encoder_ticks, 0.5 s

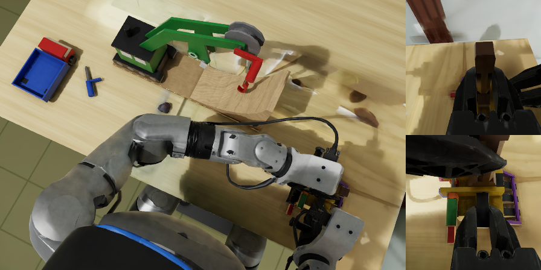R joints 29 -73 31 -40 62 -6 -37, 193 -214 72, 78 1 -62, 0 -100 -2, 13. L joints -60 6 -74 21 -50 13 -15, 230 -216 121, 4 -94 -33, -100 -3 -3, 15. Camera 107 -5 712, 19 9 -98, 43 -90 0
2379,1214,2402,1594,2755,1983,1633,13,1360,2112,1203,2291,1478,2194,1875,15

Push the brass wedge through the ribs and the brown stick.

2411,1213,2406,1582,2739,1965,1615,0,1363,2106,1200,2283,1473,2200,1866,0
